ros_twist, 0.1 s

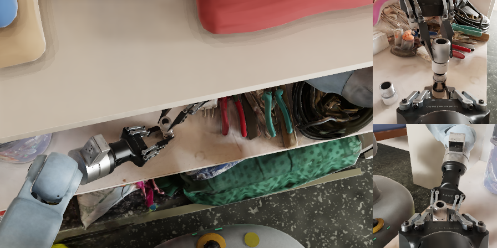R 405 42 101, -51 71 -50, 81 58 1, 26. L 405 40 17, 28 -79 -55, -94 -33 1, 27. Camera 136 55 1003, 28 -6 -96, -22 -98 0

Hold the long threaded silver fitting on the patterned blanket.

right_twist: {linear: {x: -0.002, y: -0.008, z: -0.017}, angular: {x: 0.00, y: 0.00, z: 0.00}}
right_gripper: {position: 0.000}
left_twist: {linear: {x: 0.000, y: 0.000, z: 0.000}, angular: {x: 0.00, y: 0.00, z: 0.00}}
left_gripper: {position: 0.000}
